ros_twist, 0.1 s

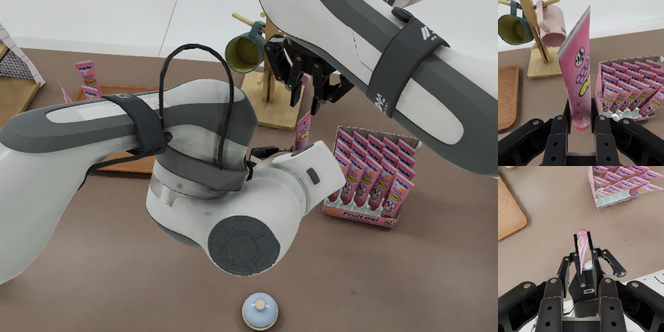R 461 -22 366, -1 2 -100, -40 -92 -1, 30. L 459 -24 237, 79 -17 -60, -22 -97 -2, 24. Camera 2 2 851, 57 7 -82, 12 -99 -1

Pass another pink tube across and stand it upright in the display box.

right_twist: {linear: {x: 0.004, y: -0.002, z: -0.003}, angular: {x: 0.02, y: 0.04, z: 0.00}}
right_gripper: {position: 0.030}
left_twist: {linear: {x: 0.000, y: 0.000, z: 0.000}, angular: {x: 0.00, y: -0.03, z: -0.02}}
left_gripper: {position: 0.000}
